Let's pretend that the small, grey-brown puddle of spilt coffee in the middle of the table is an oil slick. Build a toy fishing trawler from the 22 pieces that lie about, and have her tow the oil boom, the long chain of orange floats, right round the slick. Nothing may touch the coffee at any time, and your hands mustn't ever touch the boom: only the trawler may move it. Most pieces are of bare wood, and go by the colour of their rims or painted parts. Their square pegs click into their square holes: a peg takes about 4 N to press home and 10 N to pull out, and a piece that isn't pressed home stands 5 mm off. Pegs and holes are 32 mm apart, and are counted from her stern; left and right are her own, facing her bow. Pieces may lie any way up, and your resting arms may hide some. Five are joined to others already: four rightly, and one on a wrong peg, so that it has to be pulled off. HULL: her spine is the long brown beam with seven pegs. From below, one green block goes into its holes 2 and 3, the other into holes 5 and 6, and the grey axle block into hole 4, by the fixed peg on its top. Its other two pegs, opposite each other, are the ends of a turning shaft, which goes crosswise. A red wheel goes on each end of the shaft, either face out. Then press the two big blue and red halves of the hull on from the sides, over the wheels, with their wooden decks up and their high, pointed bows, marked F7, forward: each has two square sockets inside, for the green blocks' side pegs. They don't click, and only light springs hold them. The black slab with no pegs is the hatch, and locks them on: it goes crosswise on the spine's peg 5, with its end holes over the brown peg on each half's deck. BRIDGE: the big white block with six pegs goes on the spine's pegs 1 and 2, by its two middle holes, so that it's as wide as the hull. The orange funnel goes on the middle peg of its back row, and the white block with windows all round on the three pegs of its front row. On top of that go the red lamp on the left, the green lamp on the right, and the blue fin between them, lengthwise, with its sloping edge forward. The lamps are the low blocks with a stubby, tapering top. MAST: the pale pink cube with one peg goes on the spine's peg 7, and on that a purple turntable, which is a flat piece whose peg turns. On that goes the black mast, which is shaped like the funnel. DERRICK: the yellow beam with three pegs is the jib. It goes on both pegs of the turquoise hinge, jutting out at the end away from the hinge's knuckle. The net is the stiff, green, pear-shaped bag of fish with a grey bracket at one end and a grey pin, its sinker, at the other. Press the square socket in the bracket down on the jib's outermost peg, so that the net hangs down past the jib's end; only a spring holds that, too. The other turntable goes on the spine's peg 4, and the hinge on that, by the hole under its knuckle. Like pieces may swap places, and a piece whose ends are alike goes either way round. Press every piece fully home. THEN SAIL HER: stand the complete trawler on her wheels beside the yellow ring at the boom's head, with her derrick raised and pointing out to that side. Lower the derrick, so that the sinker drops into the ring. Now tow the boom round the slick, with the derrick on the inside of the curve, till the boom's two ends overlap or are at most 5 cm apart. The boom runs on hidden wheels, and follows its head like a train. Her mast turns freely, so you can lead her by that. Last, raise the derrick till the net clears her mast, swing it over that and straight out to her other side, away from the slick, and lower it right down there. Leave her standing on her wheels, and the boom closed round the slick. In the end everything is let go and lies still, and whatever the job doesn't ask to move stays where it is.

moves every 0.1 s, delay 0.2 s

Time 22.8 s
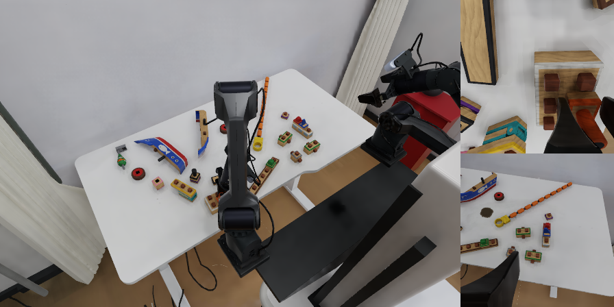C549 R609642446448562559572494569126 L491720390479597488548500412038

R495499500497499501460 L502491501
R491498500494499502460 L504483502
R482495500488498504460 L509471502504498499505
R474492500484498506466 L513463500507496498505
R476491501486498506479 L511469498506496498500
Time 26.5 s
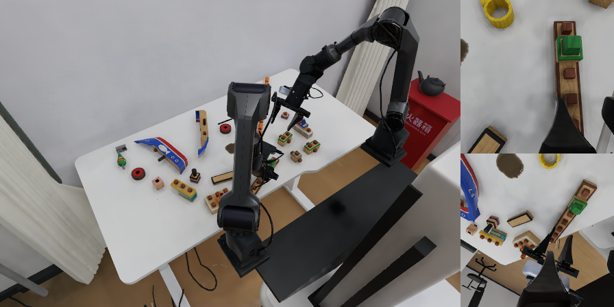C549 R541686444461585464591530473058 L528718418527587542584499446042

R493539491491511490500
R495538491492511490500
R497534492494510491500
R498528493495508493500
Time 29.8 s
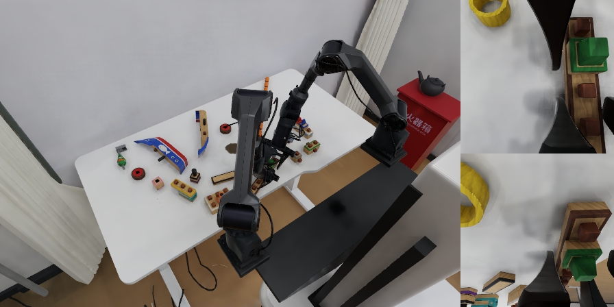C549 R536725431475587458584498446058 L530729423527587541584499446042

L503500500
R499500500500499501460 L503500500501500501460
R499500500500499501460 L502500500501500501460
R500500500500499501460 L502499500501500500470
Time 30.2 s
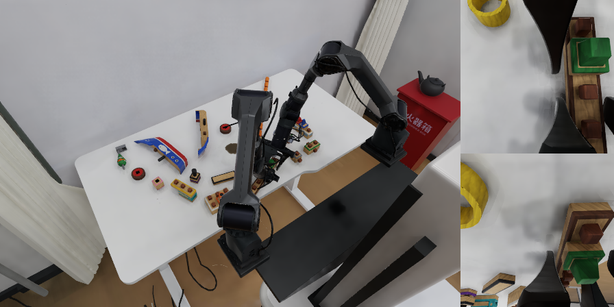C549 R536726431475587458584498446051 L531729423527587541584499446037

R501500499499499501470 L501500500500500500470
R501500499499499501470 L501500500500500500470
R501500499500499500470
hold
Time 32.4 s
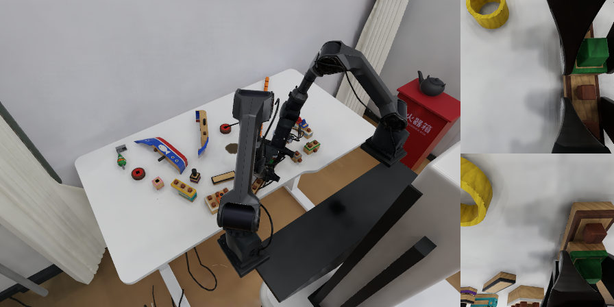C549 R536726431474587459585500447031 L531729423527587542584500446031

R495486498498500503490 L496509487494500501490
R494487498498500503490 L495509487494500502490
R494487498498500503490 L495509488495500502490
R494487498498500503490 L496508490495500501490
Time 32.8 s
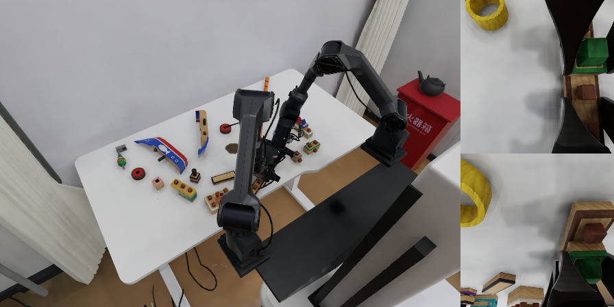C549 R536725431475588459585499447031 L531729424527587542584500446031

R494487498498500503490 L496508490496500501490
R494488498498500503490 L496508491496500501490
R494489497498500503490 L496508490495500502490
R494490497498500502490 L495509490495500502490
R494492496 L495509488494500502490
R497500499 L496507490495500502490
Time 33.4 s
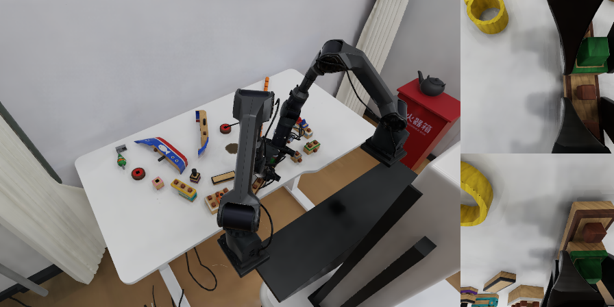C549 R536725432475588459584499446031 L532729424528586543584500446031

R505512504502501497490 L496507490495500502490
R507514506503501497490 L497507490495501502490
R506512506503501497490 L497507490495501502490
R504509505503501498490 L496507490495501502490
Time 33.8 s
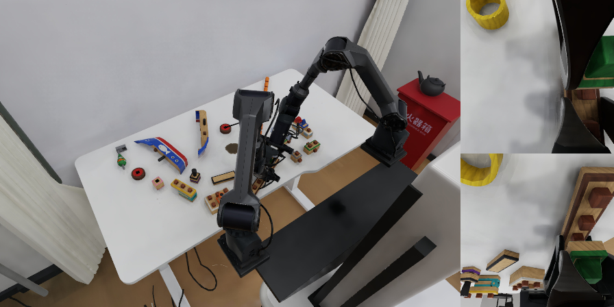C549 R533719429471584454585501448031 L531729424527586542584500446031

R502505504 L496507489495501502490
R501502502 L496508489495501502490
L496507490495500502490
L496507490495500502490
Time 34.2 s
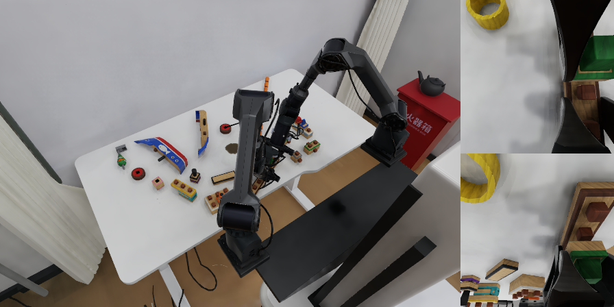C549 R534721430472586457585501447031 L531729424527586542584500446031

L496507490495501502490
L498505493497501501490
L499502497498501501490
L500500500500500500490
L500497503501500500490
L500498502501501500514
L500499501500501500506
hold
L500497502
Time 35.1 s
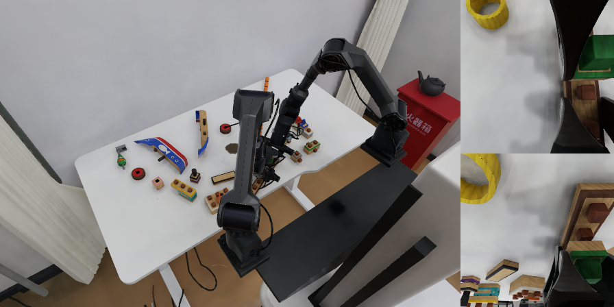C549 R534722430472586457585501447031 L531729424527586542584500446032

L500496503
L500496504
L500496504
L500496503
L500496504
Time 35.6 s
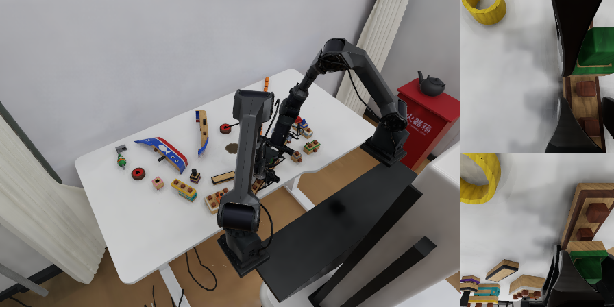C549 R534722430472586457585501447031 L531730423527587541584500446037

L500496504
L500497503
L500498503
L500499502
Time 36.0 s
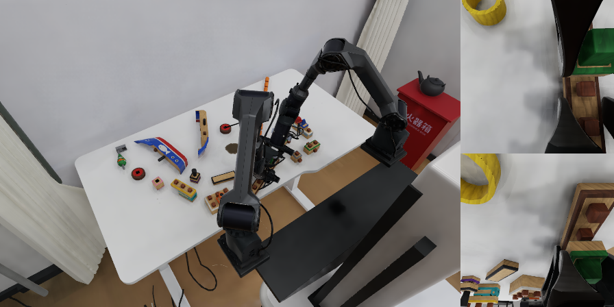C549 R534722430472586457585501447031 L531730423527587541584500446037

L500499501
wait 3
L498492496
L495484492
L493478487
L492479482
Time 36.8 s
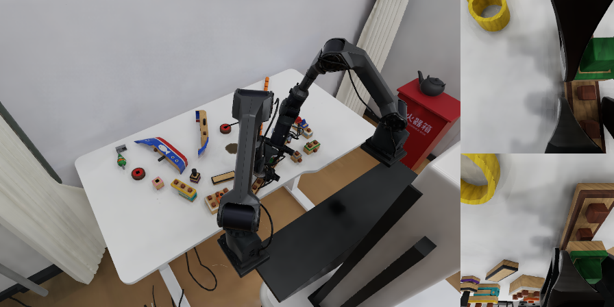C549 R534722430472586457585501447031 L531728424527586543584500446037

L494488484
L496496488
R500492500 L498501491
R501483500 L499502492
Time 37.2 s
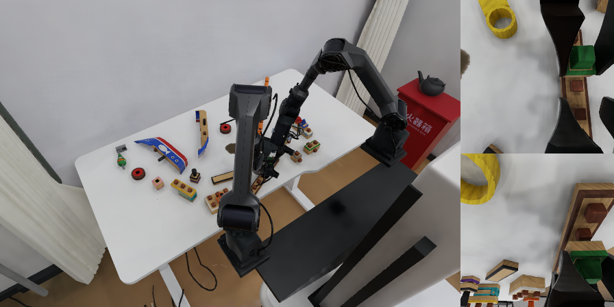C549 R534722430472586457585501447031 L529721422527585544584501446037

R505475506501493502490 L499502493
R508471512502485503490 L499502493
R514479516503479504490 L499502494
R518487520503477503490 L499501496
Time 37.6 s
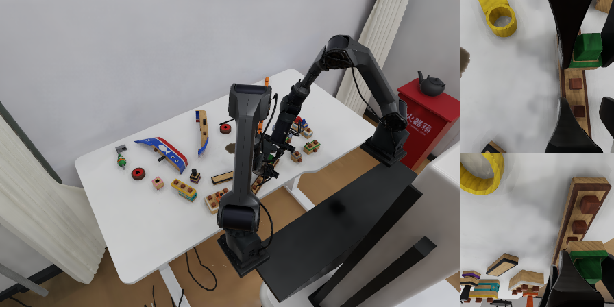C549 R535717431473586457587502450031 L529721422527586544584501446037

R519493523503475504490
R519495524503474504490
R522495526503473504490
R525496527503473503490
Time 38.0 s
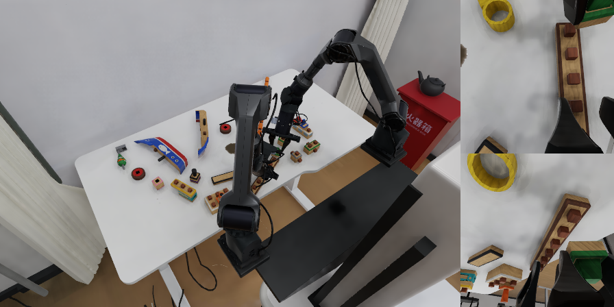C549 R541714436481587455595505469031 L529721420527586542584500446037

R529497529502473502490
R531498530502473501490
R533498531502474500490
R534498531502474498490
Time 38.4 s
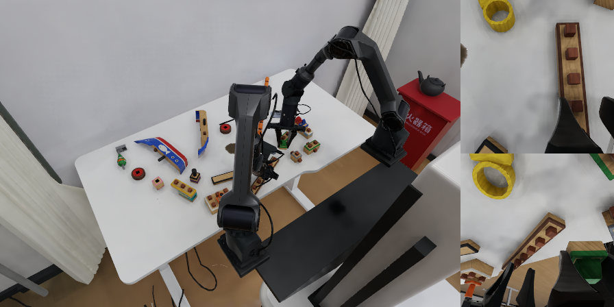C549 R550713446493588453600509501031 L529721420527586543584500446037

R526498523501481498490
R527498523500482498490
R530498525500481497490
R528498524500483497490
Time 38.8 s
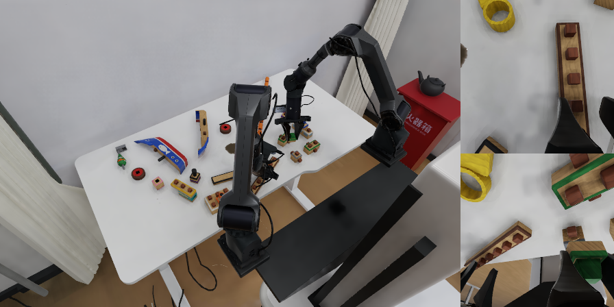C549 R559713455505589455596508525031 L529721420527586543584500446037

R530497526500483496490
R533496527500482496490
R532496527500483496490
R531498525499484495490
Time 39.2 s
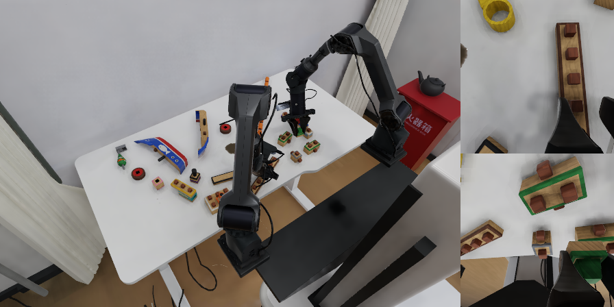C549 R568712463515589457590505542031 L529721420527586543584500446037

R527499523499486495490
R524500520499488496490
R521500517499490496490
R517500514499492497490
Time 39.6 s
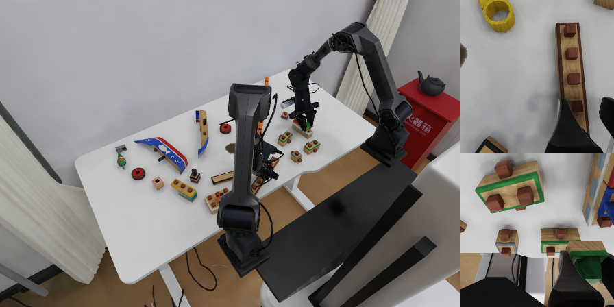C549 R577712471526588461582501557031 L529721420527586543584500446037

R512499510499494498490
R508502507499496498490
R505505505
R503507504
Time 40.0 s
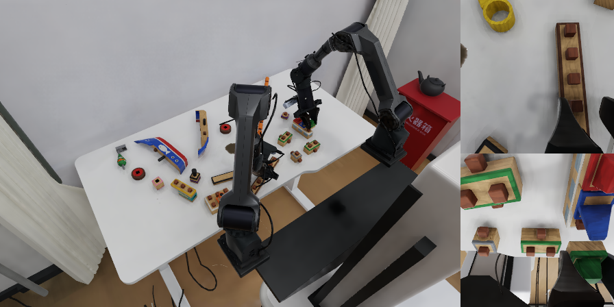C549 R582713474531587462578500562031 L529721420527586543584500446037

R503507504
R502507505
R502507506
R501505506
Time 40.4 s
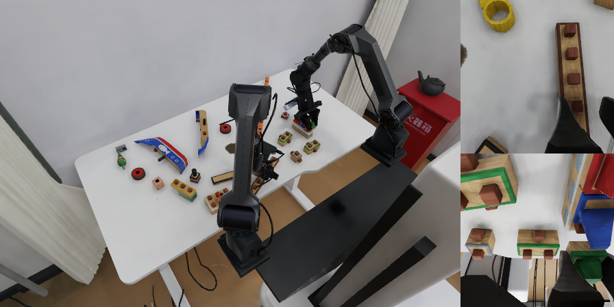C549 R583715474533586462577499563031 L529721420527586543584500446037

R500503506
R499501506
R500501506
R500501506
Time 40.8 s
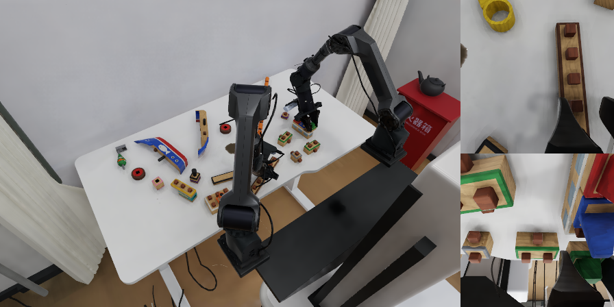C549 R583716474533586461577499563031 L529721420527586543584500446037

R500501505
R500500504
R500500503
hold
hold
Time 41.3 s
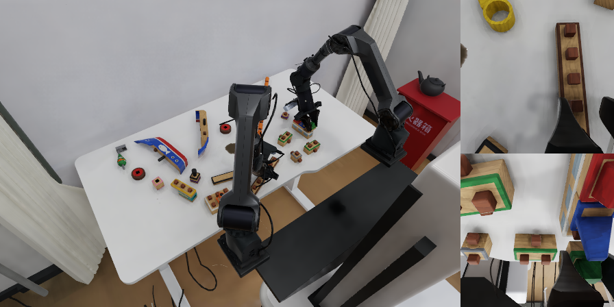C549 R583717475533587462577499564031 L529721420527586543584500446037

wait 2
R499502500
R497503502501500501490
R497505502501499502490
R496505503
R497504502
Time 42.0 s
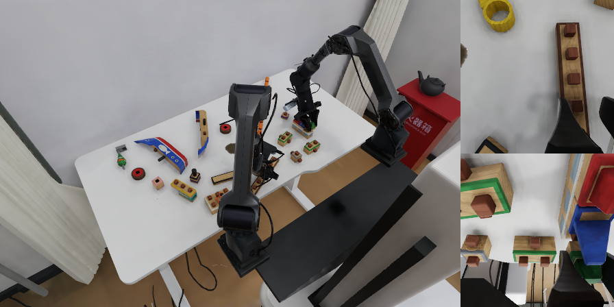C549 R583717476532587463577499564031 L529721420527586543584500446037

R498502500
hold
hold
hold
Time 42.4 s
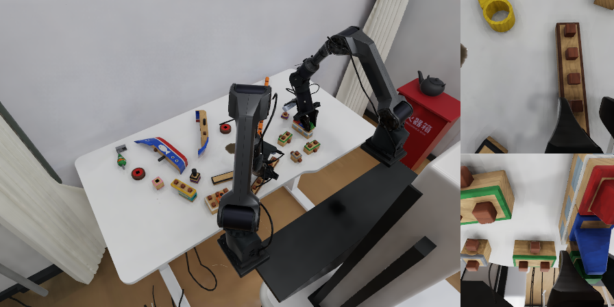C549 R582719477532588463576500565031 L529721420527586543584500446037

R499500500
R499501500
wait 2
R500501500
R500501500
R500502500
R500502500
R500503501
R499504501
R499503500
hold
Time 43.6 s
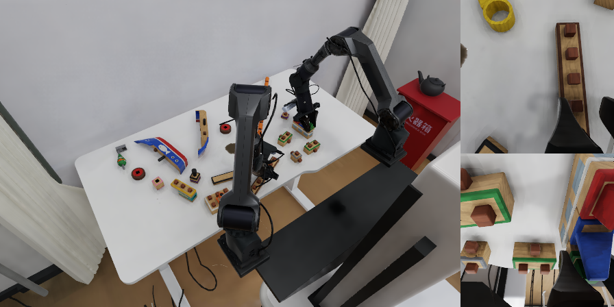C549 R582719477532588463576500565031 L529721420527586543584500446037

hold
hold
R500503500501501501490
R500505500
R500508500501501502490
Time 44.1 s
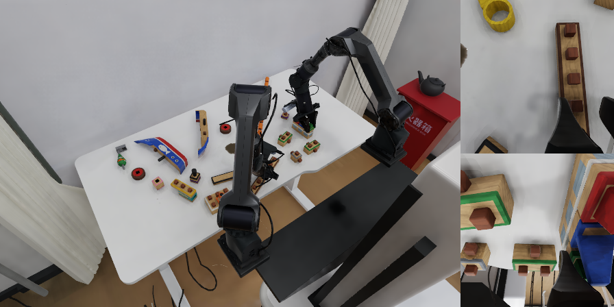C549 R582720477532588463576500565031 L529721420527586543584500446037

R501509499
R502508499
R502507498
R502505498
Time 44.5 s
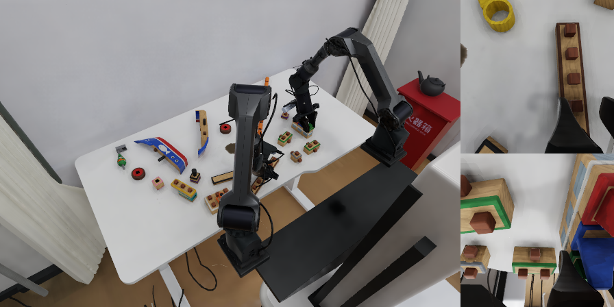C549 R582721477531588464576500565031 L529721420527586543584500446037

R502505498
R502505498
R502505498
R502504498
R502503498
